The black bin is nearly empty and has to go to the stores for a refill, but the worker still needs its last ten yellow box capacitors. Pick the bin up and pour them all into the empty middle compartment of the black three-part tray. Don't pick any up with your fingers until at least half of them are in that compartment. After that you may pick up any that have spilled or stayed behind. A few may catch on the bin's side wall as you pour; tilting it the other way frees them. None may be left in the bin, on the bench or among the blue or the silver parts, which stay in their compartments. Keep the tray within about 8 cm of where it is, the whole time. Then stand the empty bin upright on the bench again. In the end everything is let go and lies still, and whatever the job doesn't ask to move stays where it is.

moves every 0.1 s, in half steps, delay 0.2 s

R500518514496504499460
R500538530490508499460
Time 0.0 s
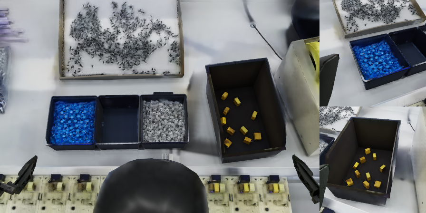C563 R574662316466528590594505534082e562670249 L434665317536528589593496463082e446675253

R501556544486512498473
R500562552485514496492
R500562552485514494500
R501562554485514494500
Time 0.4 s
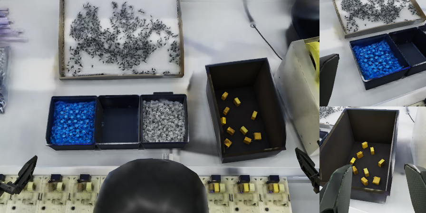C563 R574669321469533589595508530042e561671251 L434665317536528589593496463082e446675253

R500558552485514494500
R500550546487512496500
R500540536491510495500
R500530532493506495500
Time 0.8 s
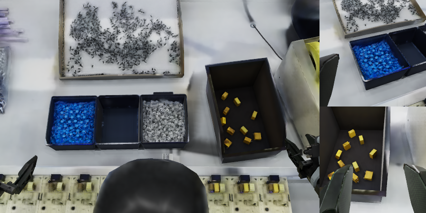C563 R574680329478543588597508521042e558673255 L434665317536528589593496463082e446675253

R499522528495504495500
R499514524496504497500
R498510520
R497506521500502498500
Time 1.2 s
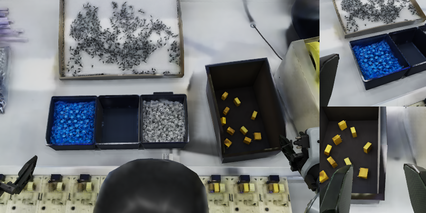C563 R574687333482548586598508516042e557673258 L434665317536528589593496463082e446675253

R498502516
R498500516501502496500
R496502519500502496500
R497502521
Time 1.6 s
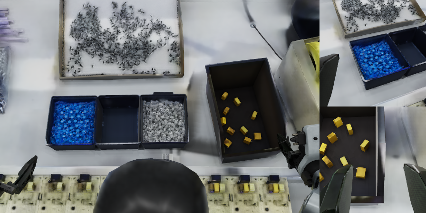C563 R574690335484550585599508514042e556673260 L434665317536528589593495463082e446675253

R498498516
R498494512
R497488510
R497488510
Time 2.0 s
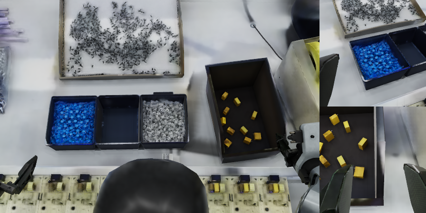C563 R574692336485552584599508512042e556673261 L434665317536528589593495463082e446675253

R497488510
R497488510
R497490508
R499494506
R499496504
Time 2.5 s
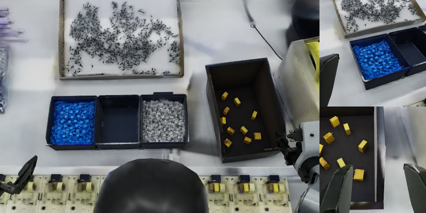C563 R574691337485551585599507513042e556673261 L434665317536528589593495463082e446675253

hold
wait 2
R497512523
R495524541
R494534547
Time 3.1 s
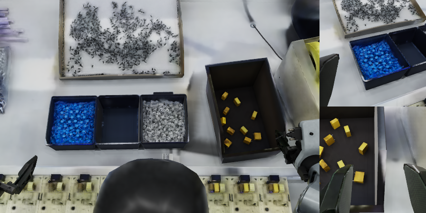C563 R573691338486550585599506513042e556673263 L434665317536528589593495463082e446675253

R496532533
R497526527
R497522525
R497518523
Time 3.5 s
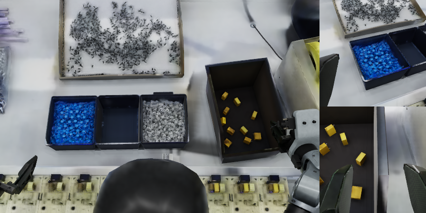C563 R573694345486550585599506513042e555672268 L434665317536528589593495463082e446675253

R498516518
R498512514
R498508512
R498508512
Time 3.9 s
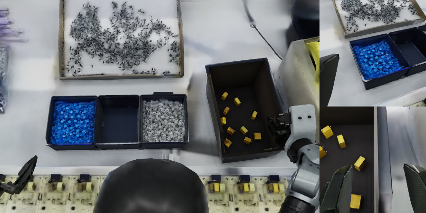C563 R572697349486551585599506513042e555671271 L434665317536528589593495463082e446675253

R498508514
R500508514
R499504508
R499502504
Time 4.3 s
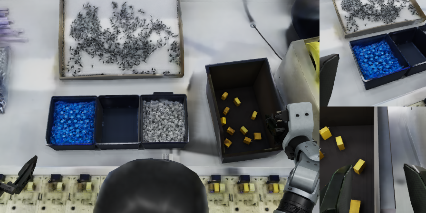C563 R572699351486551585599506513042e555671272 L434665317536528589593495463082e446675253

hold
hold
hold
R498500502500500500460
R498500502500500500460
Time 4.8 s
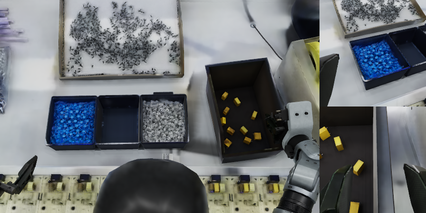C563 R572699352486551585599506513042e555670273 L434665317536528589593495463082e446675253

R500500502500500500474
R498500500500500500493
R498500500500500502493
R500500500500500502493
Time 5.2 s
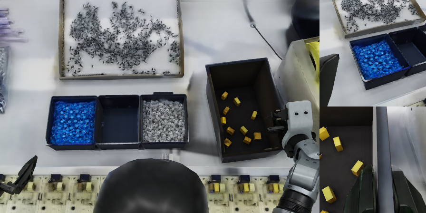C563 R572699352486551585599506513008e555670273 L434665317536528589593495463082e446675253

R498480500
R498460500
R494430501500498498493
R489406505503494494493
R477388509502490486493
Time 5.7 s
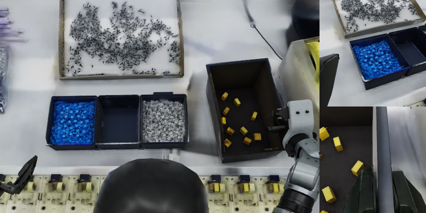C563 R572697351486553584599507512008e555670274 L434665317536528589593495463082e446675253

R467386510502486480493
R459388509501478474493
R455394508498474468493
R448406506498472466493
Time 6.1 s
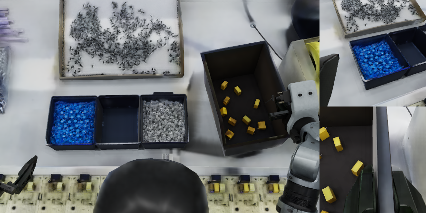C563 R569682352486554583599500517008e558667277 L434665317536528589593495463082e446675253

R442418507498472466493
R438432508498472466493
R441438509500472466493
R441448509500472466493
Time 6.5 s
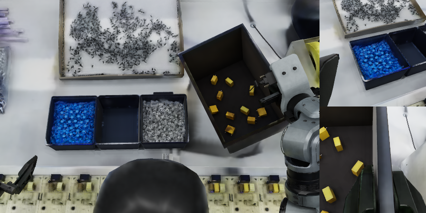C563 R559663354482559579591480536008e564657284 L434665317536528589593495463082e446675253

R439454512500474468493
R439460514502474468493
R439466514504474467493
R441470515504474467493
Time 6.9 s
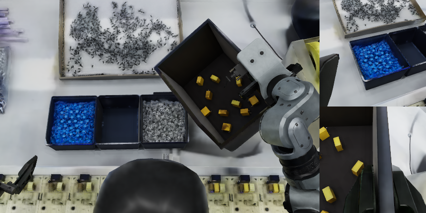C563 R548654356479563575578464552008e565648290 L434665317536528589593495463082e446675253

R440470518506474467493
R440472520508474469493
R436476520508472469493
R436476520510472470493
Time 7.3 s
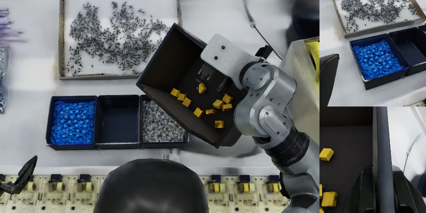C563 R535650357478567571558450565008e562640296 L434665317536528589593495463082e446675253

R436476522512472470493
R438478522513472472493
R438478524515472472493
R438478524517472474493
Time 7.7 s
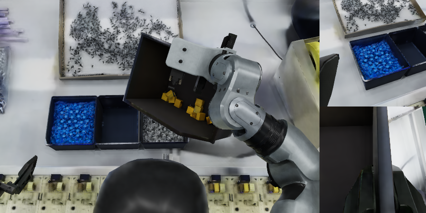C563 R520649359476570568530439573008e555635300 L434665317536528589593495463082e446675253

R438478524519472473493
R440476524521472473493
R443476525521472475493
R447476525521472475493
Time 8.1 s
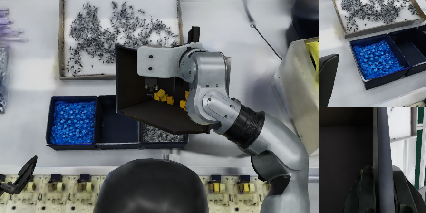C563 R508649361475571566503432573008e548633303 L434665317536528589593495463082e446675253

R451476524521472477493
R470476520518482486493
R472476518519482488493
R472474518521482487493
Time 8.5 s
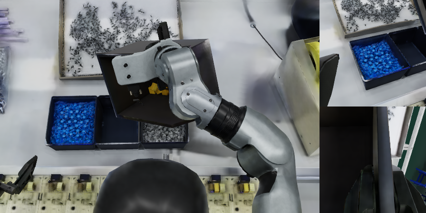C563 R498649363473570566478428566008e542631304 L434665317536528589593495463082e446675253

R470472518521482487493
R476474517519484490493
R480474515519486492493
R482472514519486492493
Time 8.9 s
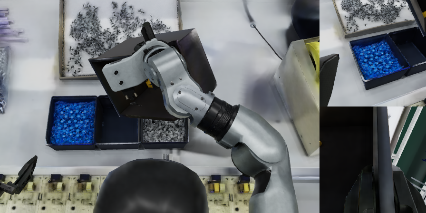C563 R493650365471568568463427557008e540630304 L434665317536528589593495463082e446675253

R482470514517488494493
R484470514519488494493
R484472514519486492493
R485472512519488494493
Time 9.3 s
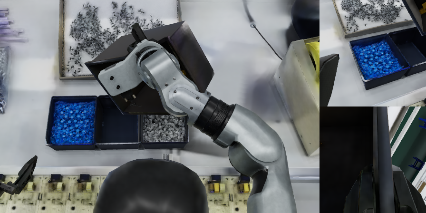C563 R490650365470566569453427550008e539629304 L434665317536528589593495463082e446675253

R492472513514494498493
R495470511510498503493
R497470510509500505493
R499470510509502505493
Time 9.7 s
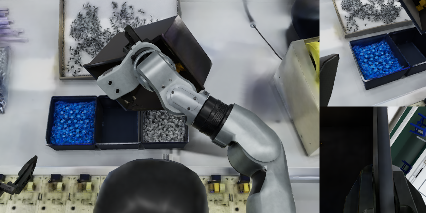C563 R488650366468564570445427541008e538629304 L434665317536528589593495463082e446675253

R499468510509502505493
R499470510507502505493
R501474508505502505493
R501484506
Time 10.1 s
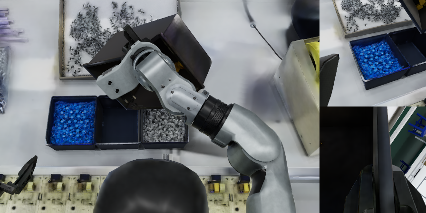C563 R487650366468563570444427540008e538629304 L434665317536528589593495463082e446675253

R498492502
R500496502
hold
hold
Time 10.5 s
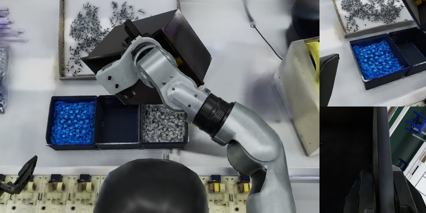C563 R488647367467561572446425539008e538628304 L434665317536528589593495463082e446675253

hold
R487500496506492497493
R477500491509484493493
R462504485514474486493
R455512477516468482493
R454514471520464481493
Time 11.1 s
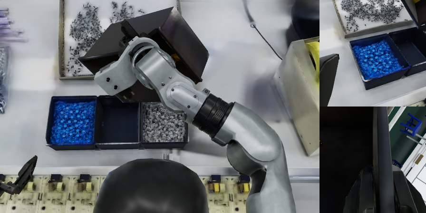C563 R485646366464559573443425533008e538628304 L434665317536528589593495463082e446675253

R458516469522464483493
R461516464520466485493
R469522464518470486493
R479524460518472486493
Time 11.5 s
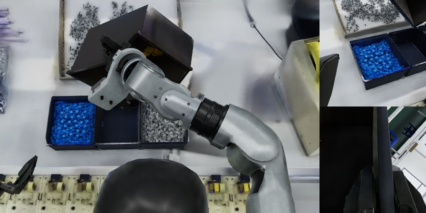C563 R478646362456554571432428513008e538628304 L434665317536528589593495463082e446675253

R483522458521472487493
R486522455521472491493
R486522453521470491493
R492524451521472493493
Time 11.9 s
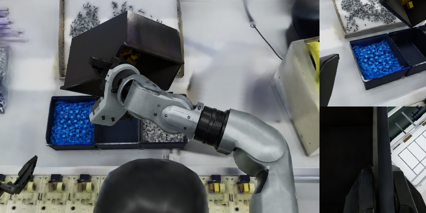C563 R473648356447548569426434490008e540629304 L434665317536528589593495463082e446675253

R496524450522472495493
R500526448524474497493
R502522449524474499493
R506522449526474501493
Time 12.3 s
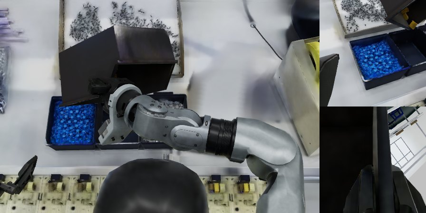C563 R470651347435541565427442464008e546632303 L434665317536528589593495463082e446675253

R510524448525474503493
R516528450525474505493
R518528449525474507493
R520530451527474509493
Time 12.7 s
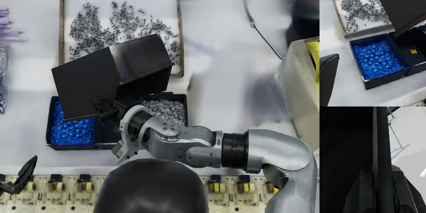C563 R472654338425531559435450443008e552636301 L434665317536528589593495463082e446675253

R522530451528474511493
R527532454528476515493
R531532456526476517493
R533534460526476517493
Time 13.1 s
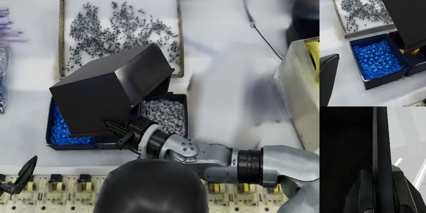C563 R476660330416520550447460426008e559641297 L434665317536528589593495463082e446675253

R538534467527478519493
R540524469525480521493
R543514473523480523493e511522478
R538498479519484522493e507508489
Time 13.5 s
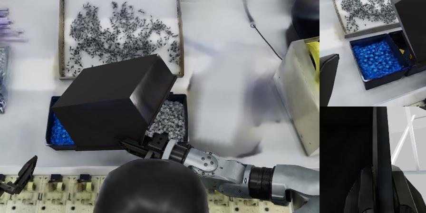C563 R481665325408507539461468414008e564647291 L434665317536528589593495463082e446675253

R534490484515488520493
R523490493506496513493
R514492500499502510493
R508502501493504505493
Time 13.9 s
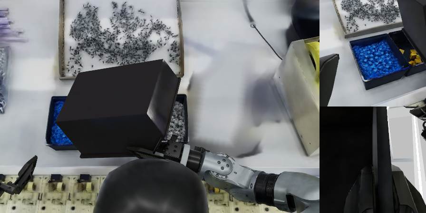C563 R487666320404492526476479405008e566649289 L434665317536528589593495463082e446675253

R506504501493504505493
R498508502490508503493
R493510505488510499493
R481514510481516492493
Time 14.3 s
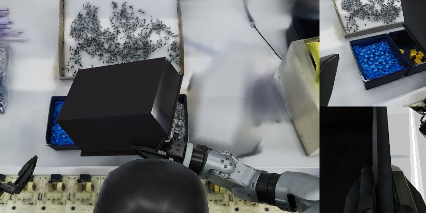C563 R488665320404490525477480405008e566649289 L434665317536528589593495463082e446675253

R473518509476518489493e485482522
R462492519472522487493e480462533
R459472523468526486493
R459466529464528484493
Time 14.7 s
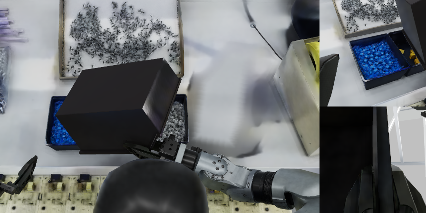C563 R484667323406498534467474409008e564647291 L434665317536528589593495463082e446675253

R462468531462528485493
R465466541463530491493
R469466544463532493493
R474470550461532495493
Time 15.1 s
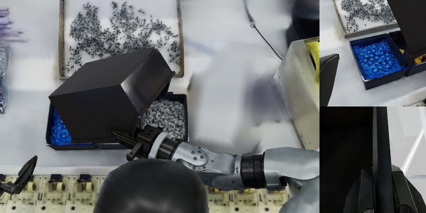C563 R477660329413515548451462422008e559638298 L434665317536528589593495463082e446675253

R481470555463534496493
R487474560464534498493
R492476563464536500493
R500476566466536502493
